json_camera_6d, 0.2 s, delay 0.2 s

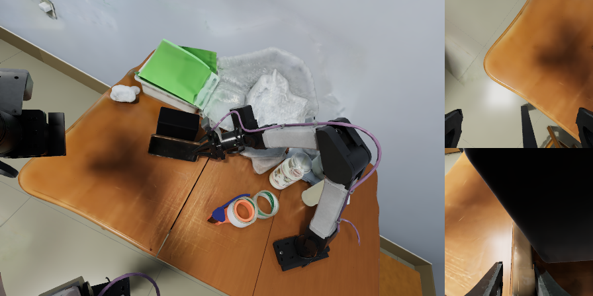R -86 4 777, -96 25 10, -9 -65 76, 22. L -334 -14 392, -38 6 92, 92 -5 39, 89. Camera 711, 32 -49 -81
{"right": {"position": [-0.086, 0.004, 0.777], "rotation": [-0.255, -0.718, -0.647, -0.092, -0.648, 0.756], "gripper": 0.022}, "left": {"position": [-0.334, -0.014, 0.392], "rotation": [-0.072, -0.997, 0.036, 0.921, -0.052, 0.385], "gripper": 0.089}}

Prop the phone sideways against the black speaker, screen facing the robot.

{"right": {"position": [-0.044, 0.000, 0.770], "rotation": [-0.281, -0.747, -0.603, -0.023, -0.623, 0.782], "gripper": 0.038}, "left": {"position": [-0.334, -0.014, 0.392], "rotation": [-0.072, -0.997, 0.038, 0.921, -0.052, 0.385], "gripper": 0.090}}
